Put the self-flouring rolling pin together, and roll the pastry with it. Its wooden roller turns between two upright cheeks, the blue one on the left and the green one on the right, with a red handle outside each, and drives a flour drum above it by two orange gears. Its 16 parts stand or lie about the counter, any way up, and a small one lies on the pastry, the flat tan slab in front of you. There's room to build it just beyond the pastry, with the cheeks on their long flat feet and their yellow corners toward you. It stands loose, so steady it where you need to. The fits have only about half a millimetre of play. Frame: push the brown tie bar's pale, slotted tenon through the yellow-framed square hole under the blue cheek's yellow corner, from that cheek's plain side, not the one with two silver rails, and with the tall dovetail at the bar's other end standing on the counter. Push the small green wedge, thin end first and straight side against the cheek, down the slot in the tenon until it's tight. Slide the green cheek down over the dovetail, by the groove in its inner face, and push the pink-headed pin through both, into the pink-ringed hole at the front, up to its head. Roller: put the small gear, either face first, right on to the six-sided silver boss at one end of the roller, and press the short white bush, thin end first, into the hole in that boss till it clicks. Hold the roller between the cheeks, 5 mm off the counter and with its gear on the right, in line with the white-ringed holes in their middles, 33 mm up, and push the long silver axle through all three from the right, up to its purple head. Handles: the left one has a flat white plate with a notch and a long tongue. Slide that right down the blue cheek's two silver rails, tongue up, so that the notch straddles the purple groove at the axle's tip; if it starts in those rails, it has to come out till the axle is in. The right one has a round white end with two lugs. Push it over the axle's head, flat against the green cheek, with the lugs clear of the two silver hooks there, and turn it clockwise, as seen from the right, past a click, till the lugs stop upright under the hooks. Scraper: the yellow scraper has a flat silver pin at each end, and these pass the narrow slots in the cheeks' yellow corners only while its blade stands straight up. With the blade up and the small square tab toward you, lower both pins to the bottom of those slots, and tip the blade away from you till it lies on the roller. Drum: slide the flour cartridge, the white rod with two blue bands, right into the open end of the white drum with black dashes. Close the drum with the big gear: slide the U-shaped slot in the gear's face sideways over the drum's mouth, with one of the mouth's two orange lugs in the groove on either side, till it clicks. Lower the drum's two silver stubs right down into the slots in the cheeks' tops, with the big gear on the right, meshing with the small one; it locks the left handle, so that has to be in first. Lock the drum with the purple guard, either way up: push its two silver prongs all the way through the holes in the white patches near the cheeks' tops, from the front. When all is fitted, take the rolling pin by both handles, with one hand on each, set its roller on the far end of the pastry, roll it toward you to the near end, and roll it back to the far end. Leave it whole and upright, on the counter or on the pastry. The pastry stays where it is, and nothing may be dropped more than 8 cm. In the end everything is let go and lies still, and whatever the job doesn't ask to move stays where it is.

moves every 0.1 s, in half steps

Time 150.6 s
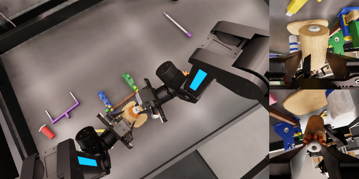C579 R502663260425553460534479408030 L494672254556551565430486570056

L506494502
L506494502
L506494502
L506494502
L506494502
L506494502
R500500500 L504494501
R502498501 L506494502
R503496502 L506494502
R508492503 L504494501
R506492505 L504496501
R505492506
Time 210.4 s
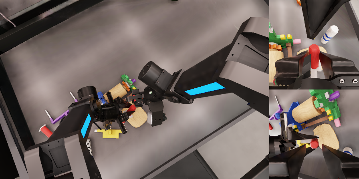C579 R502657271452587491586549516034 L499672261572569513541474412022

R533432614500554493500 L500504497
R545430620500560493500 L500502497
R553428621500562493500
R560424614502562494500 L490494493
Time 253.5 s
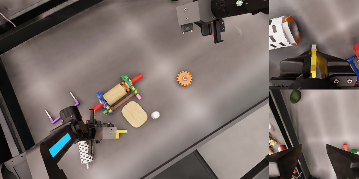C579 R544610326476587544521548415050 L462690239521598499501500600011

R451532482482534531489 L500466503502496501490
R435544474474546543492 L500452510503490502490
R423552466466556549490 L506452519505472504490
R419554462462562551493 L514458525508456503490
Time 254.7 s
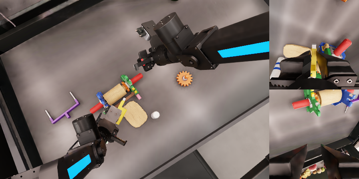C579 R505638298445582517422457456028 L476673247514593535409497542011

R449548430435560527500 L534492538526418465490
R452548427432560525500 L535500533526420462490
R459546425430560521500 L537496530525424456490
R461546424428558517500 L537490530526428452490
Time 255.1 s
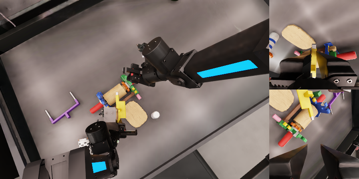C579 R496647283438578504422438510028 L484675250514584552402520495011

R468546422427556511500 L535482526524434451490
R472544420425556507500 L532478521523440452490
R479540425428552504500 L523476519519456464490
R485538427433548500500 L513476517516470475490
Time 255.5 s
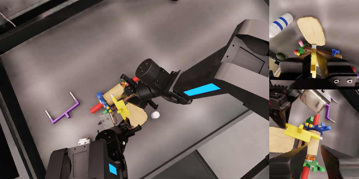C579 R490654268434574490437451560028 L491673251517575564418547467012

R492530447450536498500 L503480517511484488490
R496522462464524498500 L498486513508492499490
R502514484481514499500 L496490512506498502490
R505510494492506497500 L494490511506498505490
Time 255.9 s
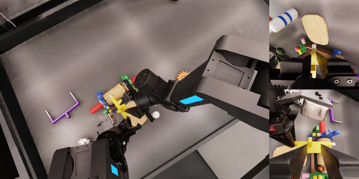C579 R489656261432572485446466577028 L492672252517573567422551465012

R506508499 L494490508505498504490
R507508498 L494492508505498504490
R506508499 L496492509
R506508499 L497494508
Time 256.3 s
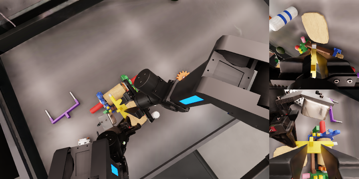C579 R489657261432572484446466577028 L491672252516572568421551465012

R506508499 L498496503
R504506501 L498496503
R504504501
hold
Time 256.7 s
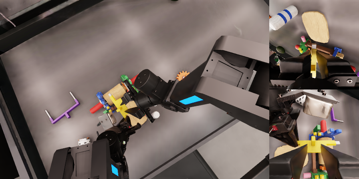C579 R489657261433573484446467578028 L491671253516572568421551465012

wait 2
R496506499
R491512498
R484520495
R476524492
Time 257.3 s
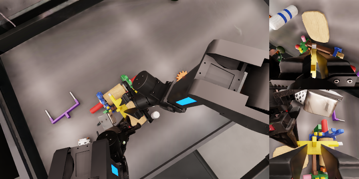C579 R488661261434573485446467577028 L491671253516571568421551465012

R476522492
R478516496
R484510498
R488506499
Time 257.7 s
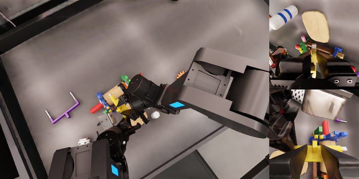C579 R484664260433573485446467577028 L491671253516571568421551465012

R494502498
R496500499
R496498499
R496498499
R497498498
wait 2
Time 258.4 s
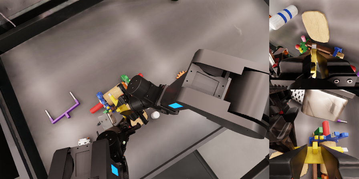C579 R484664260433573485446467577028 L491671253516571568421551465012

hold
hold
R499500502502500501473
R500500500502500501473
R500500500500500500487
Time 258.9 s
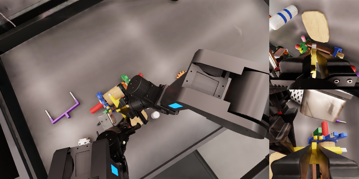C579 R484664260433573485446466577010 L491671253516571568421551465012

R501500498500500500491
R501502498500498500491
R501500498500498500491
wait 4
L501500498500500500514
L500500500500500500512
L500500500500500500509
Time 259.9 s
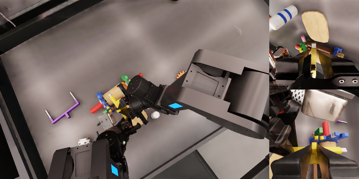C579 R484664259433573484446467577010 L491671253516572568421550465022

hold
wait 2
L496494495
L494490491
L487478483500500503500
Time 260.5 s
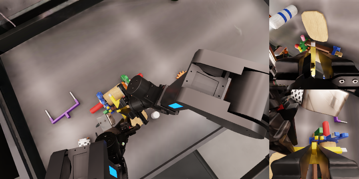C579 R484664259433573484446467577010 L490670252515572568421550464023

L484470478
L458464494499492504500
L436462505495486506500
R498498503510494497491 L407460516488478506500
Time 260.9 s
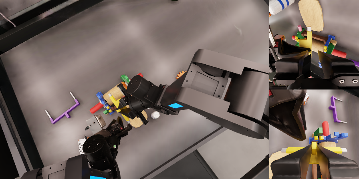C579 R484664259433573484446467577010 L483663251510572569422549460023

R497494508518488496491 L390460518482472507500
R494486511534476491491 L380454511480470507500
R493478512548466486491 L383450501478470506500
R499472514557456480491 L386444486479470505500
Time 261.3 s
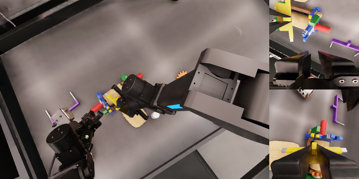C579 R483661261440580491432455558010 L457650255491579561431540439023

R505468514561448475491 L391438476479472505500
R511476516560444472491 L397430464480472503500
R513486517558442468491 L402426458480472503500
R517508515555440466491 L410422446479474502500
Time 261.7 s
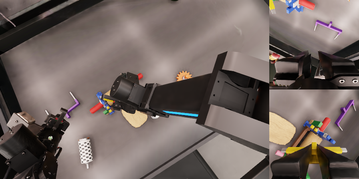C579 R484657264453588502413453518010 L438637251479583552442532425023

R517522515553438465491 L416418438479474502500
R518534516550436462491 L430420433482476501500
R524544515547436460491 L443426433483478500500
R521544515541440461491 L464446448486484499500
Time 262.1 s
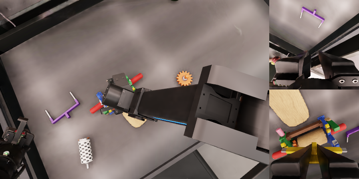C579 R487664267471594516409478464010 L422619239469587538456522413023

R518542513536444465491 L477464463488490499500
R513538510526458472491 L493486480494496498500
R510536507517472480491 L497494490
R506528505510486490491
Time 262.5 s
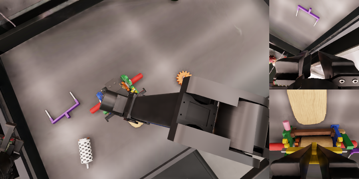C579 R489670268480595523419497441010 L420616235468588534459520411023

R503522502505494496491
R497510500
R494502501
R494500501
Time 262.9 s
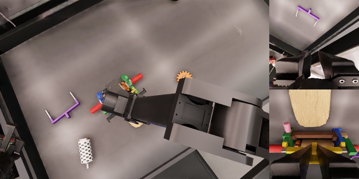C579 R489673268481595524421499439010 L421616235469589534460520411023

R496500502
hold
hold
hold
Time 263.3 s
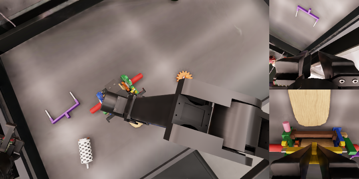C579 R489673269480595524421499439010 L421616235469589534459520411023

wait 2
R500502500
R500504500500502500491
R500506500
R501508498
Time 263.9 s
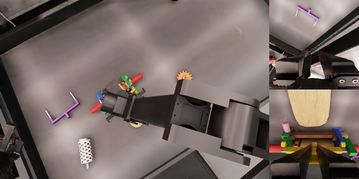C579 R489674269481595525421500439010 L420615235468589534459520411023

R500508500
R500508500
R500508500
R501510498
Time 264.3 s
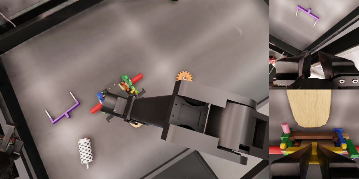C579 R489675269481595525420500440010 L420615235468589534459520411023

R501510498
R501508498
R501506498
R500504497
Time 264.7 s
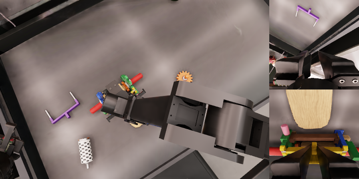C579 R489676269481595526420500440010 L420615235468589534459520411023

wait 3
R500502497
R500506497
R500510497
R501514498
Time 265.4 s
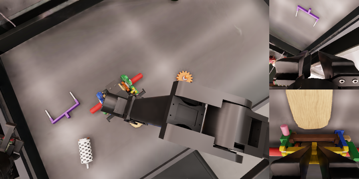C579 R489677269481595525420500440010 L420615235468589534459520411023

R501516498
R498514499
R498508499
R500506497
